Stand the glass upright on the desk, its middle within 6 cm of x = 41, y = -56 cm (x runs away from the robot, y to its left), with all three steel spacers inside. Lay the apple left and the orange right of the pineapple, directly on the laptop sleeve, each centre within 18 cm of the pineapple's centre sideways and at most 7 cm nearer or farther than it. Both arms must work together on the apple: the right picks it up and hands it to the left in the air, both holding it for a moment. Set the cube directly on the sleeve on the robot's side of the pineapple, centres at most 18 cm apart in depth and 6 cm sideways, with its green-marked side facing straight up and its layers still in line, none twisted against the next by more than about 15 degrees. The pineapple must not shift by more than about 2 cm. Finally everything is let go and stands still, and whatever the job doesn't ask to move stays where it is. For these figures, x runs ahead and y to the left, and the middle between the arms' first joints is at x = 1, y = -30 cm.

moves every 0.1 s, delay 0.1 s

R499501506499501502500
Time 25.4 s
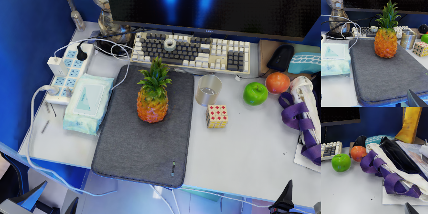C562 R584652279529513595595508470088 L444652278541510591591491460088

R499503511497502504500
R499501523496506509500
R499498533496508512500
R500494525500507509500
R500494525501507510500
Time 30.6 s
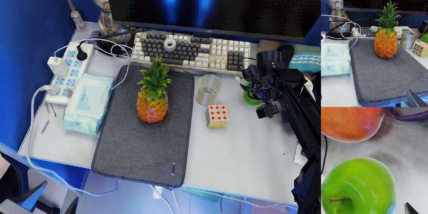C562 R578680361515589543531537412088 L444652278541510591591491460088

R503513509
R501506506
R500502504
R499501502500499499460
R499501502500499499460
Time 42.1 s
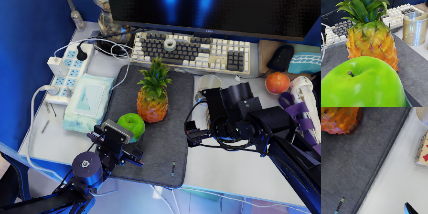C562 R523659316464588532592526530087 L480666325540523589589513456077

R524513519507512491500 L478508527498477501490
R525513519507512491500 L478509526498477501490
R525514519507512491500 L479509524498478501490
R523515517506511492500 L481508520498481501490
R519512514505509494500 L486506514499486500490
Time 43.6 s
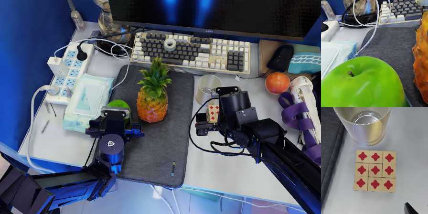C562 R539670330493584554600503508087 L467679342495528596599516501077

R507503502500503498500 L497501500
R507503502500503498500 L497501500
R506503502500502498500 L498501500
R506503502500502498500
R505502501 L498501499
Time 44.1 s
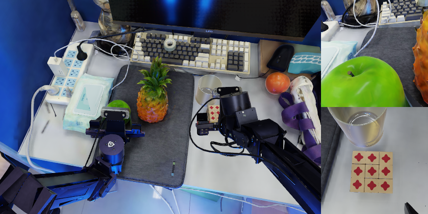C562 R540671330494584554600503507087 L467679342495527596599515501077

R503501501 L498501499
R502501501 L498501499
hold
hold
hold
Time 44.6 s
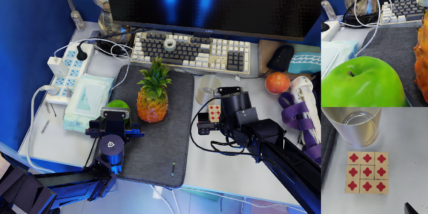C562 R541671330496584555600501506087 L466679342494527596599515502077

hold
R501506503 L500500500499500500514
R501512506 L500500499499500500511
R501523512 L500496494499500500509
R501530516 L501488490
R500529518 L502477483
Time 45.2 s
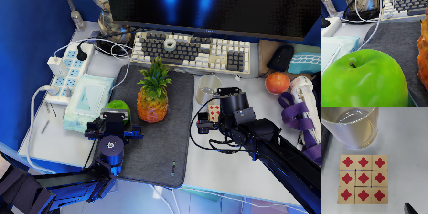C562 R541677333497584554600501504087 L465680341493529595599516502087

R498523518 L504472476
R497513515 L504476480
R497508511 L503480482501503499500
R498507509 L502483481501506499500
R498504506 L504485484502511497500
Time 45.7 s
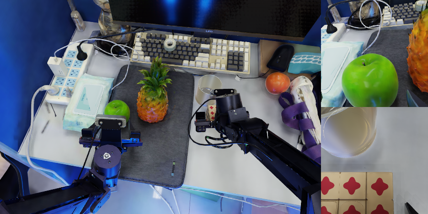C562 R542687339497584554600501504087 L466670331495528596599516501087

R498500503 L507489489502514496500
R497498502500498500460 L508491492503516496500
R497498502500498500460 L507489492504516496500
R498499501500499500460 L508489492504517496500
R498500499500499500460 L508489492504517496500
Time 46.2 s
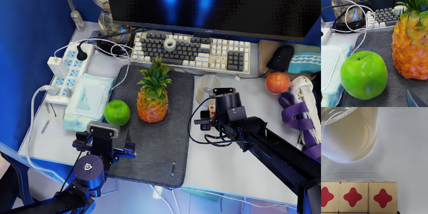C562 R542688341497584555600501504057 L467667325515527595598511482087

R498500499500499500460 L508489492504517496500
R498500499500499500460 L508489491504517496500
R497494497500499501490 L508488491504517496500
R496487495499499502490 L508489491504517496500
R488479489498498507490 L508489490504517496500
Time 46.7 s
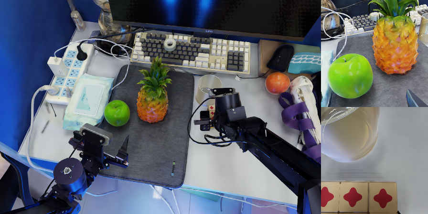C562 R541688340496584554600501505057 L469665321537523590592506460087

R480472487499498512490 L508489490504518496500
R471472486499498518490 L507489490504517496500
R467478483498497520490 L507489489504517496500
R477488488498498515490 L507490492504512497500
R477487488498498515490 L506490492504512497500
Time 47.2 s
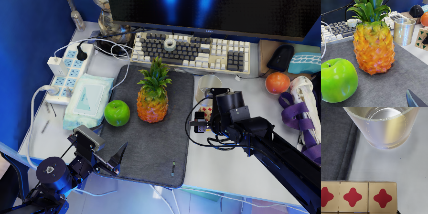C562 R530678333476583550597522510057 L471663317557519580581502441087

R473484487498498517490 L505490491504514497500
R476484491499498515490 L505493492503512498500
R474483491500498516490 L506493491503512498500
R472482488499498518490 L505493491504513497500
R476483490499498515490 L504493493504511498500
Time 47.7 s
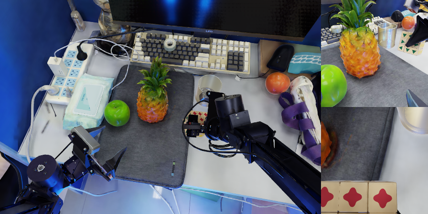C562 R520673327457578545590542511057 L472661313570515570571500430087

R474481490499498516490 L505492492504512498500
R472481488499498518490 L505491491504514497500
R476484490500497516490 L505493492503512498500
R473481490500497517490 L505493491503512498500
R471480489499497519490 L505493490503514497500
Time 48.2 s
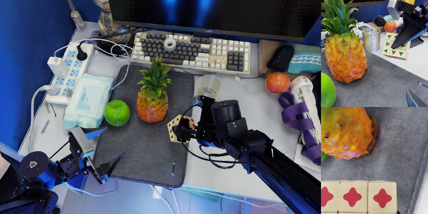C562 R510668321440569540578561512057 L473660310579511560560499420087

R475481491499497516490 L503495492503511498500
R475480490499497516490 L504494491503512497500
R475480489499498517490 L504493491503512497500
R475481489500497516490 L503494491503511498500
R478482491500497514490 L503494492502510498500
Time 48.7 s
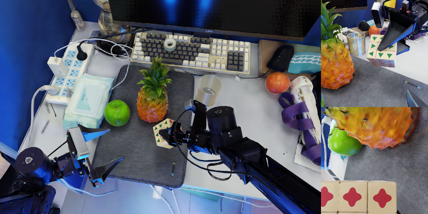C562 R498662315424554536561579511057 L474658306589506546546499411087

R483483494500498512490 L503495493502509498500
R484484494500498511490 L503495493502508498500
R486485495501498510490 L502496494502507499500
R489486496501498509490 L501496495502506499500
R491489497501499507490 L501497496501505499500
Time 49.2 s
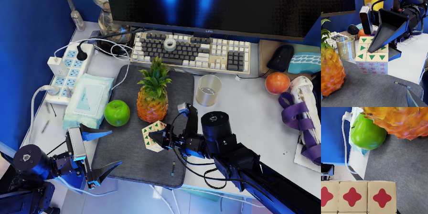C562 R492658312417544533550586511057 L474657304592504538538500407087

R492490497501499506490 L502497496501505499500
R492491497501499506490 L502497496502505499500
R492490497501499506490 L501497496502505499500
R492490497501498506490 L501497496502505499500
R494492498501498505490 L501497497501504500500
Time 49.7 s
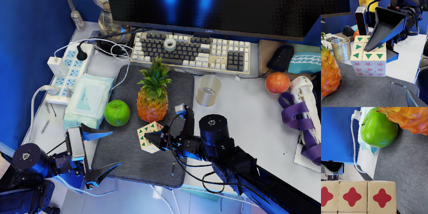C562 R489656311413537532543590511057 L475656303594502533533500406087

R497494499501499503490 L501497497501503500500
R499496500 L501498498
R499496500 L501497498
R499495501 L501497498
R499495501 L501498499
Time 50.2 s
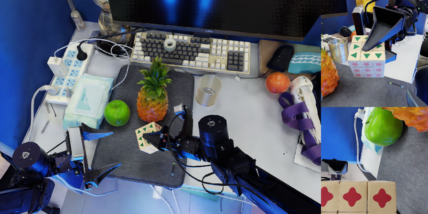C562 R488655310412536532541591511057 L475656303595502531531499405087

R499496500
R499496500
R499497500
hold
hold
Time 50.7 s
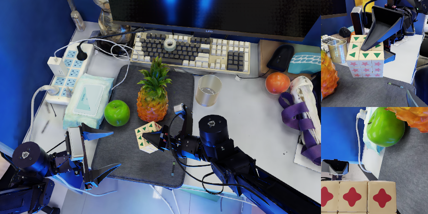C562 R488654310412535532540591511057 L475656302595502530530500405087

L505501502
L511501504
L523504509
L531507514
L523506511
L522505512
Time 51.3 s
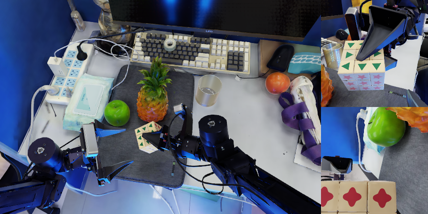C562 R488654310412535532540591512057 L483656304596501528528501404087

L528505513
L523506510
L519506508
L520505511
L519505509
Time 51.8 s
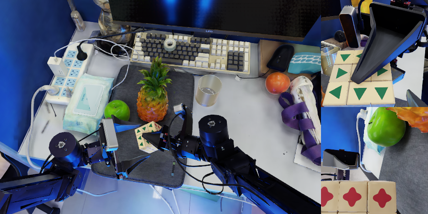C562 R488654310412535532540591512057 L494657309596501529529502404087

L514505506
L506504504
L501504504
L500504502499498500460
L500504502499499500460
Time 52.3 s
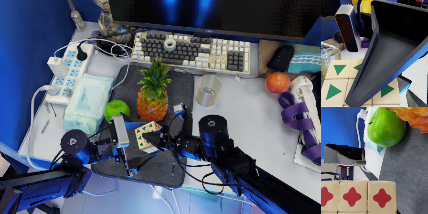C562 R488654310412535532540591512057 L499657310595501530530502405080

L500503502499499500460
L500503502498499500460
L500503502498499500460
L500503502499499500460
R500500500500500500532 L500503502
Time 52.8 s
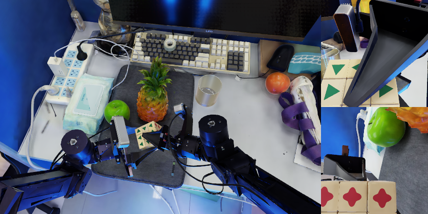C562 R488654310412535532540591511057 L499657310596501529529502404057

R500499500500500501532 L499502502
R500500500500500501527 L499501501
R502503500499500499508 L500497498
R509502497 L501496498
R517499494 L501496498
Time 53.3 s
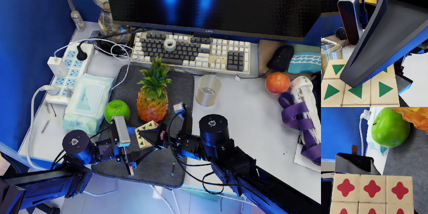C562 R488653310411533531539591513087 L499659311595503531532500405057

R527494492 L501497498
R534493491500500497500 L500497499
R531495492500500497500 L500498499
R532501500501498492500 L500499500500499501490
R534506506502497488500 L500500500499498502490
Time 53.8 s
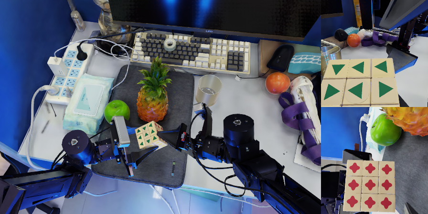C562 R500648308412535532541590514087 L499658311595502530530500405057

R528507506502497489500 L500502501499498502490
R526509509502497487500 L499506501498496503490
R528510513503496484500 L499508501498495504490
R526511512502497486500 L499506502498495504490
R528515512502497485500 L499507502498495504490
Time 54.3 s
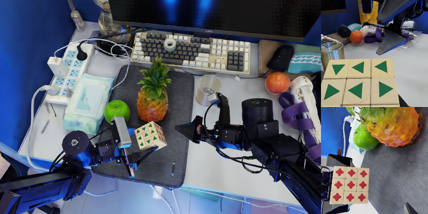C562 R513649313419549531556580520087 L499659311594506534534500406057

R530514515502496483500 L499508502497494505490
R527512513502497485500 L500507501497495504490
R529513513502497484500 L499507502497495504490
R531514515503497483500 L498508502497494505490
R527513512502497485500 L499507502498495505490
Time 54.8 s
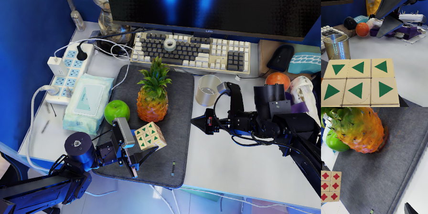C562 R523652320428562531569567527087 L499661312591511540540499408057

R529513512502497485500 L499507501498495505490
R531513514502497484500 L499508501497494505490
R527511513502497486500 L499507501497495504490
R529512513501497485500 L498508502497495504490
R532512515502497483500 L498508502497494505490
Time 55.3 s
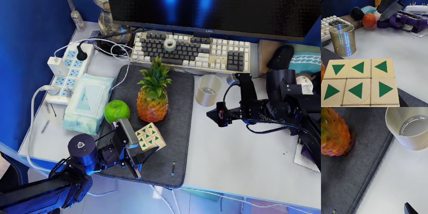C562 R537656328443575533582546535087 L498664312586519547548498412057

R528512512501498485500 L499507501498495504490
R530512512501498485500 L499507500498495505490
R533512514502497483500 L498508501498495505490
R528511512502497486500 L498507501498495505490
R529511512501497485500 L498507501497495505490
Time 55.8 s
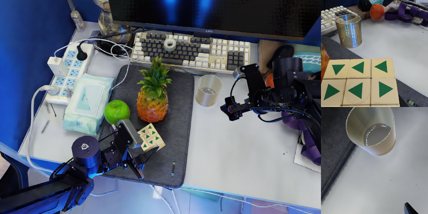C562 R549660336460584536588524541087 L497667313581526552554499416057

R532511515502497484500 L498507501497494505490
R529511512501498485500 L499506501498495504490
R530511512501498485500 L498506502498495504490
R533510515502497483500 L498507502497495505490
R528510513502497486500 L498506501497495504490
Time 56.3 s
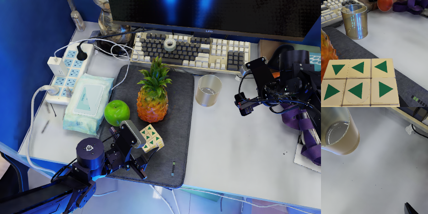C562 R562663343478589540589502545087 L497670313575533557560499420057

R529510513502497485500 L499506501498495504490
R533509517503498484500 L499506502498494505490
R530508515502498485500 L498505502498495504490
R531509515502498485500 L498506502498495504490
R532509516503498484500 L498506502498495504490
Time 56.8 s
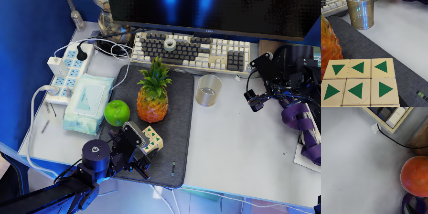C562 R575667351495590544585481549087 L496673314569540560566501425057

R528509514502498486500 L499506502498495503490
R525507512502498487500 L499509502498496502490
R522506510502498489500 L499510502499498502490
R521506510501499490500 L500511501
R518506508501500492500 L500509501500499501490
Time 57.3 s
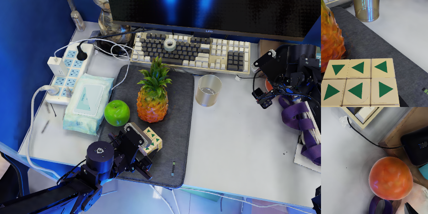C562 R585670357509587549578463551087 L495677314564544562569502428057

R515505505500500493500 L500507502
R512505503500500495500 L500507501
R510506502499500495500 L500507500
R510505503500500495500 L499507500
R511505503500500495500 L499508500
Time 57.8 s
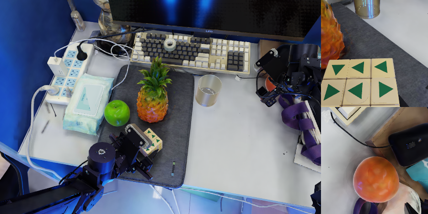C562 R590670360515585551574457551087 L495679314564544563569502428057

R511505503500500495500 L500508501
R510506501499501496500 L500506501
R507505500499501498500 L499504501
R505504499 L499503500
R504504499 L499502500
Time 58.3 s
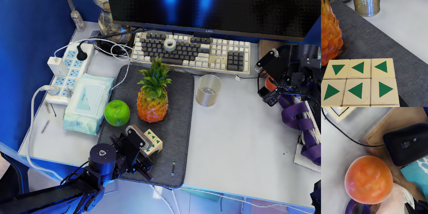C562 R592671361518583552571452551087 L495681314564544563569502428057

R504504499 L499503500
R503504498 L499503500
R503504498 L499502500
R503503499 L499502500
R501502499
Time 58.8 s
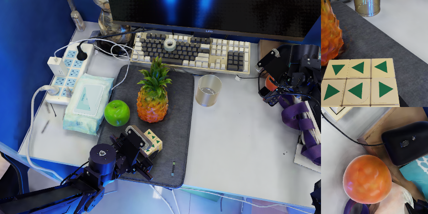C562 R593672361518583552571452551087 L495681314564544563569502428057

hold
hold
hold
R504505502 L500501500499499500531
R507510504 L500501499500499500531
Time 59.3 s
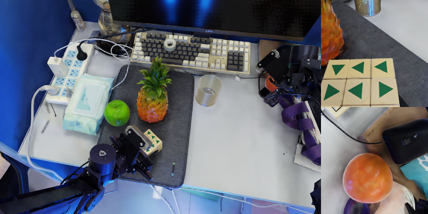C562 R594672361519584551571452551087 L495681315564544563570502428059

R511519510500500499500 L500501499500500500526
R513525515 L500500499500500500507
R510527519 L496496496
R508526519 L492492492
R505517516 L484484486
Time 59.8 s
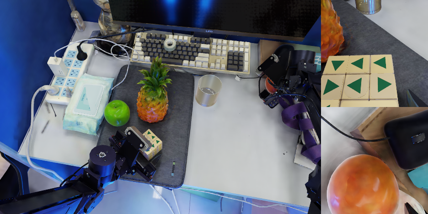C562 R599684366520584550571452552087 L494681313563545564570503429087

R502510512 L479479481
R500503507 L484485485
R500500504 L484491491497499501460
R499499503 L479494495495497502460
R499499503500500501460 L475495502493495503460
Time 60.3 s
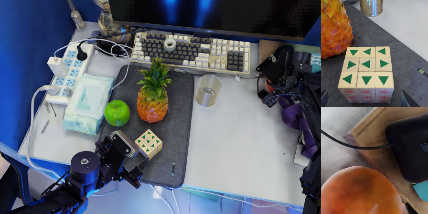C562 R600688369521584550571452551087 L486674308562545565572502430064

R499500502500500501460 L476500507492494503460
R499501500500500501460 L477503509491494504473
R499501500500500501460 L478501510491494503488
R499501500500499501460 L478501510492493503500
R499501499500499501460 L477501510492493503500
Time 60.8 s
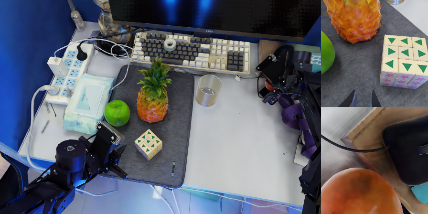C562 R600688370520584551571452551074 L475674312553555565578499437015

R497494499 L476501510491493503500
R496488498 L475500512492492503500
R486482491499494500490 L476501511492492504500
R477476486501490500490 L477503510491492504500
R482479490502492499490 L484503505493495503500
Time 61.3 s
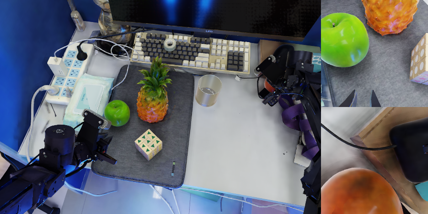C562 R597686367516585550570454555074 L464674318542565564585496448015

R480485491502491499490 L486503504494496502500
R474492487502488499490 L486502505495496502500
R470491484502486500490 L484502507495495502500
R465488487504485500490 L484502507494494502500
R465488486504485500490 L483502507494494503500
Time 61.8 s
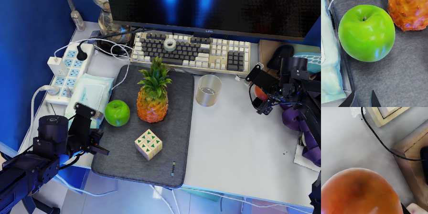C562 R585682358507586551560455567074 L457674322535571561589495455015

R467490485503485500490 L483501507494495503500
R467490485503485500490 L483502506494495503500
R467490485503485500490 L483502506493495502500
R466490485503485501490 L483502506493494502500
R466491484503485501490 L483502506494494503500
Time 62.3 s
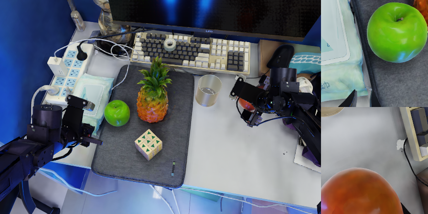C562 R569680348493585552543456579074 L449675326527577557593495463015

R465492484503485501490 L483502506494494503500
R466492484502485500490 L483502506494495502500
R465492484502485501490 L482502506494495502500
R466492482502485501490 L483502506493495503500
R466493482502485501490 L484502506493494503500
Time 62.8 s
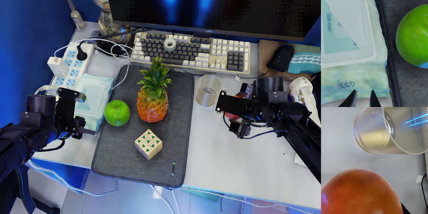C562 R554678339480585549525456586074 L442675330520583553596496471015

R465493483502485501490 L483502505493494503500
R464493484502484501490 L482502505493494502500
R465494485502485501490 L482501505494494502500
R463494490501485501490 L482502505494494503500
R461494495501484501490 L482502505493494503500
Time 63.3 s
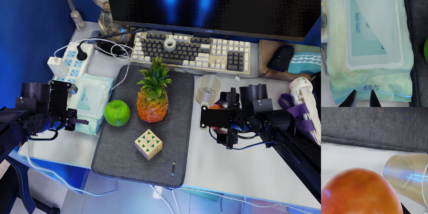C562 R540677331469584545507455589074 L435675333513587548598497479015

R464494499501485501490 L483502504493495503500
R465499503500486501490 L483501504493495502500
R468500505500488501490 L484501503494495502500
R470500505500489501490 L486501503495495502500
R477499504500491501490 L489501501495496502500
